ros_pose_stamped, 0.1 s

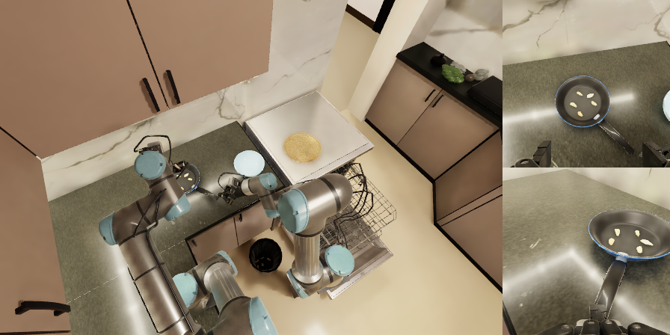R 420 124 802, 23 72 -66, 95 -30 0, 0. L 388 287 1133, 47 5 -88, 14 -99 2, 88. Camera -149 75 1960, 52 -10 -85, -18 -98 0
right_pose: {position: {x: 0.4198, y: 0.1236, z: 0.8024}, orientation: {x: -0.734, y: -0.537, z: -0.336, w: 0.244}}
right_gripper: {position: 0.0004}
left_pose: {position: {x: 0.3876, y: 0.2867, z: 1.1328}, orientation: {x: -0.968, y: -0.068, z: -0.242, w: 0.008}}
left_gripper: {position: 0.0876}

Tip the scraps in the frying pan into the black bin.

right_pose: {position: {x: 0.4295, y: 0.1363, z: 0.8023}, orientation: {x: -0.752, y: -0.515, z: -0.340, w: 0.231}}
right_gripper: {position: 0.0400}
